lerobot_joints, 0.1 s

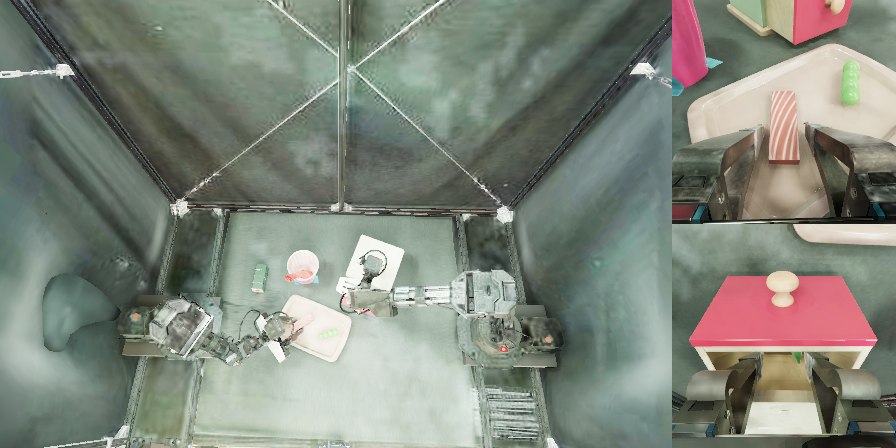R joints -5 20 9 -24 70 116, 114 -78 76, 38 -15 -91, 35 94 -1, 38. L joints -29 22 62 -65 -61 6, 14 131 21, 49 -74 -46, -83 -55 0, 34. Camera -221 -1 1237, 44 1 -90, 3 -100 0
{"right_j1.pos": -4.8, "right_j2.pos": 20.5, "right_j3.pos": 8.9, "right_j4.pos": -24.1, "right_j5.pos": 69.8, "right_j6.pos": 116.5, "right_grip.pos": 75, "left_j1.pos": -28.8, "left_j2.pos": 22.1, "left_j3.pos": 61.7, "left_j4.pos": -65.3, "left_j5.pos": -60.8, "left_j6.pos": 6.3, "left_grip.pos": 68}

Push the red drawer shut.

{"right_j1.pos": -4.4, "right_j2.pos": 20.0, "right_j3.pos": 8.0, "right_j4.pos": -23.9, "right_j5.pos": 71.2, "right_j6.pos": 116.2, "right_grip.pos": 74, "left_j1.pos": -29.7, "left_j2.pos": 19.8, "left_j3.pos": 62.4, "left_j4.pos": -67.2, "left_j5.pos": -60.2, "left_j6.pos": 8.1, "left_grip.pos": 68}
